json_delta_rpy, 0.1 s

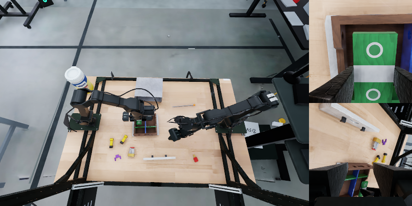R -124 -83 169, -27 64 -72, -29 65 70, 42. L 11 124 60, 1 1 -100, 5 -100 -1, 33. Camera -243 14 920, 40 1 -92, 2 -100 0

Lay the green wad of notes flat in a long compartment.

{"right": {"grip": 0.53}, "left": {"position": {"x": -1.4, "y": -0.7, "z": -1.1}, "rotation": {"roll": 0.2, "pitch": 0.0, "yaw": 0.1}, "grip": 0.00}}
